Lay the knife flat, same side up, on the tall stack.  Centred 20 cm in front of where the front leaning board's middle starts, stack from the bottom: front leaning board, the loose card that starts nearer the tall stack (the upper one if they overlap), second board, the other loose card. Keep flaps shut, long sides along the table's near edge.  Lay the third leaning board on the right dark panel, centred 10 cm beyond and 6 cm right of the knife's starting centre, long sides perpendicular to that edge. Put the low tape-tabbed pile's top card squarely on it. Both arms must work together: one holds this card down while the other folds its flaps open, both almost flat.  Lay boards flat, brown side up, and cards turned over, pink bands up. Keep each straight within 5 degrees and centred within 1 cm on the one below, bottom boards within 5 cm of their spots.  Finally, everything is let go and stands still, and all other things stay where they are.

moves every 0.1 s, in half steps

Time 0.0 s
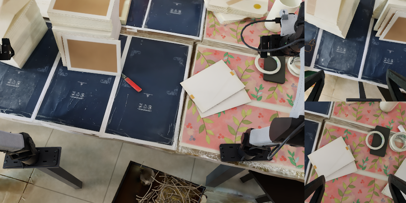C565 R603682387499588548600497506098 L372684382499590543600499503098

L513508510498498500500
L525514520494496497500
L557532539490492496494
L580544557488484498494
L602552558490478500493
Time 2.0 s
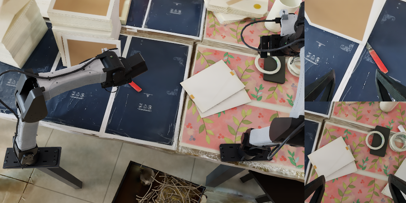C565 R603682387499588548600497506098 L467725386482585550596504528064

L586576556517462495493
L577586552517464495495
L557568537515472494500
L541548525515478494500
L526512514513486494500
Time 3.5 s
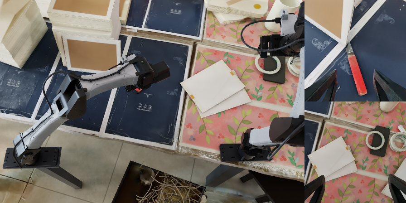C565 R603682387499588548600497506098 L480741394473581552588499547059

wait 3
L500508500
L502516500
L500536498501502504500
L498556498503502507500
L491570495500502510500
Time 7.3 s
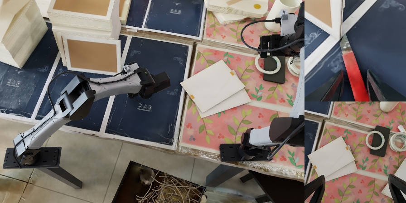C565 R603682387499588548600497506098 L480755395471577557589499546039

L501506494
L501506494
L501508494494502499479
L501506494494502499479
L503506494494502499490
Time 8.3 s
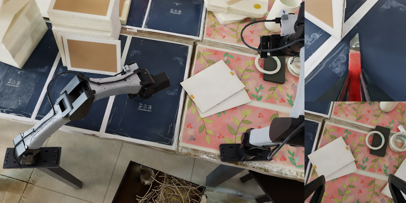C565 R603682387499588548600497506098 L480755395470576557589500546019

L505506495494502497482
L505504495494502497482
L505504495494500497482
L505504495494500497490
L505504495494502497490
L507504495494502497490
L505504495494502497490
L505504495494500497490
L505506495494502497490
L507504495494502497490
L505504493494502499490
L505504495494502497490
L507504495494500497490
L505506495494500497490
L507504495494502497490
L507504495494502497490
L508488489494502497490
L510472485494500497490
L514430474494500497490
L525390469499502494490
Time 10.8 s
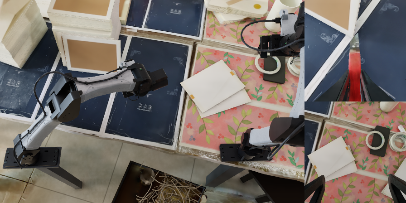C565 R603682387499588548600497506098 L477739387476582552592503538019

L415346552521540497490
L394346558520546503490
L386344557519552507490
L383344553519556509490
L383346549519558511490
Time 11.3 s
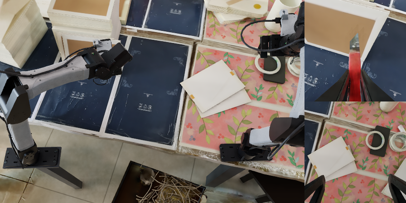C565 R603682387499588548600497506098 L457718396496580560599495513019

L384352545519558511490
L386356543519560511490
L394360544521560511490
L402364544521560509490
L431380564521552507490
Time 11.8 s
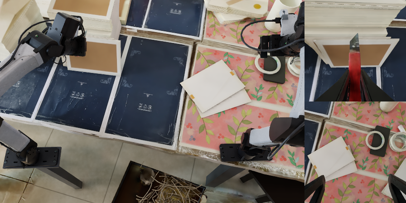C565 R603682387499588548600497506098 L433699406513578561598496483019

L458384589524544504490
L488402620526530502490
L501432638520520503490
L505448640517512505490
L501444636520506503490
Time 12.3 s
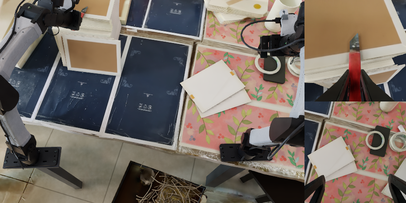C565 R603682387499588548600497506098 L432694432524576561595496468019

L495440613520502503490
L492448594518500503490
L490456567516498502490
L488468549514498504490
L487478534511496506490
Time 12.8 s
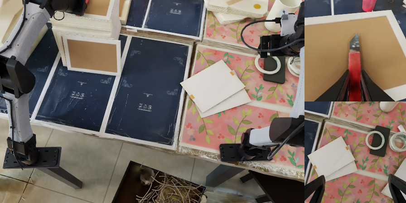C565 R603682387499588548600497506098 L434693447526574562594496466019

L485490532509496505490
L484494528507496505490
L484498528507496507490
L482498526507494507490
L482498524505494507490
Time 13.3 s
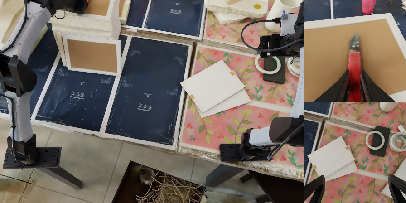C565 R603682387499588548600497506098 L435693449526573563594496465019

L481498521505494507490
L481496519505494507490
L479498517505494507490
L479498517505494507490
L481498515503494507490
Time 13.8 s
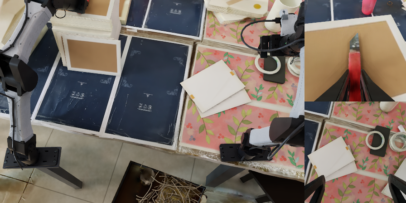C565 R603682387499588548600497506098 L435693450526573563594497465019

L482498511503494507490
L483498507503496507490
L483498503501496506490
L485500504501496504490
L485498504501496504490
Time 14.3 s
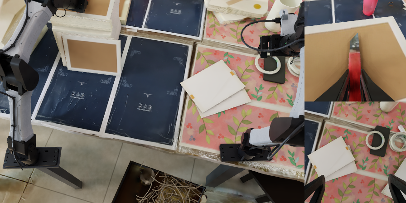C565 R603682387499588548600497506098 L435693451525572564594498465019

L488500502
L490498500
L492500501
L494498499
hold
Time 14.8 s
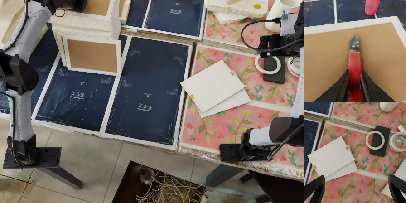C565 R603682387499588548600497506098 L433693451524572565594500466019

hold
hold
hold
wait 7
L502500498500500498514
L502500498500500498505
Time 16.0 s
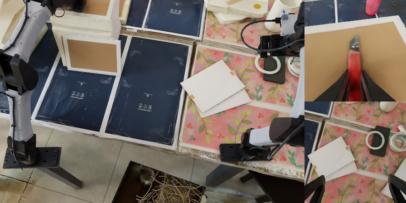C565 R603682387499588548600497506098 L433693452523572565594500467024

hold
hold
L505498497
L505498497
L505498497
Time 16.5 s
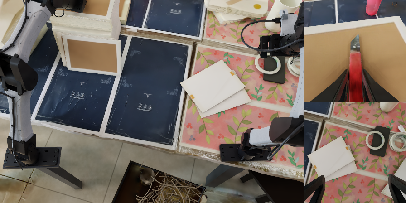C565 R603682387499588548600497506098 L432693452523572565594500467024

L505494497500500500516
L503492494500500500516
L500476488502500498513
L497460481504500499506
L493448467507500497500
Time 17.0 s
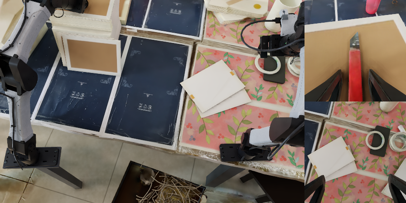C565 R603682387499588548600497506098 L432693450523574564594500467044

L489438454509500497500
L484440433511500496496
L480442418513500494500
L473442397515500494493
L471444386515500494495
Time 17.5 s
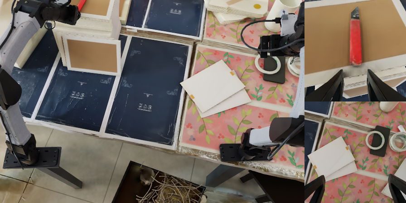C565 R603682387499588548600497506098 L426693433521576562594500467038

L468446380515502494493
L468448378515502492495
L478452406515502492500
L486456433515502492500
L498460471513502494500
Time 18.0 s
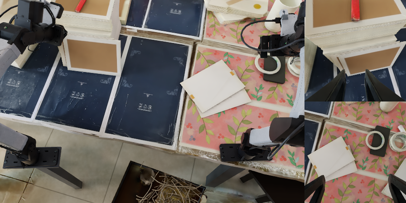C565 R603682387499588548600497506098 L419691411521574564594501467032

L505466491511502494500
L508464501511502494500
L508464501511502494500
L508460503511502494500
L508460503511502494500
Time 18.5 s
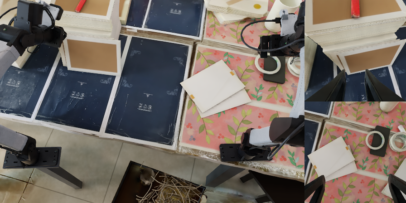C565 R603682387499588548600497506098 L419692410521574563594501467032

L508460501511502494500
L508464503511502496500
L506470503509500495500
L506480503505500497500
L506486501
